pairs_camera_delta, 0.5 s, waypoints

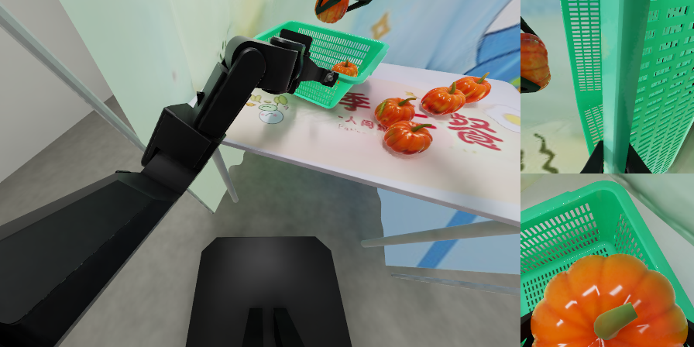R 196 -456 402, -39 -8 92, 88 -34 34, 83. L 95 -287 376, 39 -59 70, -20 69 70, 13. Base. Camera 288, 0 -50 -87

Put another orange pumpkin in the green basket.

R: position x=-57 y=-24 z=+21 rotation rx=+2.0 ry=+0.3 rz=+1.3 grip=-5 | L: position x=+0 y=+0 z=+0 grip=-4 | base forward=+0 left=+0 turn_left=+0.0
